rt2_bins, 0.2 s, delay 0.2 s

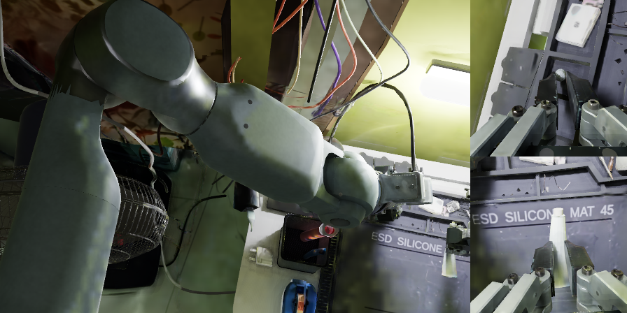R 338 -255 79, 4 1 -100, 3 -100 -1, 11. L 432 -175 24, 33 -47 -82, -94 -28 -21, 10. Camera 102 56 974, 33 8 -94, 24 -97 0

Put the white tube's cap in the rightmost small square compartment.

0 127 127 128 128 128 128 255 128 127 129 128 127 128 192
